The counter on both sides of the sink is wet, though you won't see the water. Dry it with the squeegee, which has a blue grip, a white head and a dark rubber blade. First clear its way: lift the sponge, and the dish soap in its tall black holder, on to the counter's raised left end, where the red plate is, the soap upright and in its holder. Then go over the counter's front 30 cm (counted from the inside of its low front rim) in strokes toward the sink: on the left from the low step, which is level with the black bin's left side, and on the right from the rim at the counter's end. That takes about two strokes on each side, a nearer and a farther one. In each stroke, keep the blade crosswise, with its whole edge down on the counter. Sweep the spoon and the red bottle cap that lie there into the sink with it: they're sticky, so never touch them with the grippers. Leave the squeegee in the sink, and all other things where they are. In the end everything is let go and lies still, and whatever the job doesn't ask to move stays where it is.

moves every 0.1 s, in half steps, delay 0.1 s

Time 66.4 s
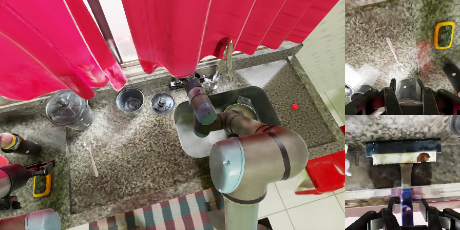C569 R514696390475534591403496475050 L391670271503592539400506492042

R493508519
R494506513
R495504509
R496502507
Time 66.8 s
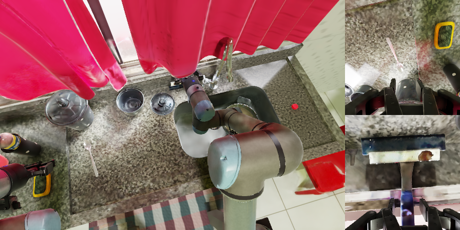C569 R513697393475534591403496475050 L391670271503592539400506492042

R499502504
hold
R500502500498500499460
R500502500498500499460
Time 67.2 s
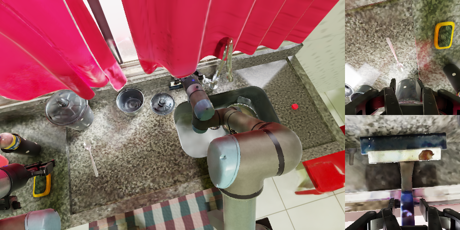C569 R513697394475534591403496475049 L391670271503592539400506492042

R500500500500500500460
R500496500502500501467
R500498500500500500475
R500502500498500499475
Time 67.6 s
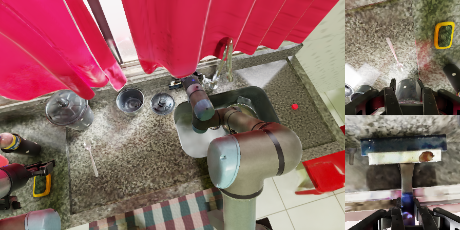C569 R513697394475534591403496475025 L391670271503592539400506492042

R500500500500500500475
R500496500
R501498498
R501504498
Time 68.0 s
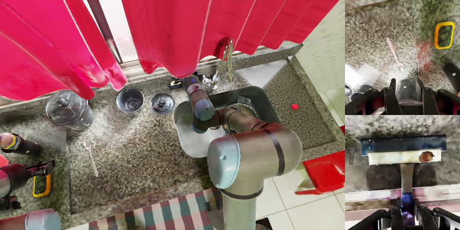C569 R513696394475534591403496475025 L391670271503592539400506492042

hold
R503496490499502504490
R505492483498502506490
R508488477498502508490
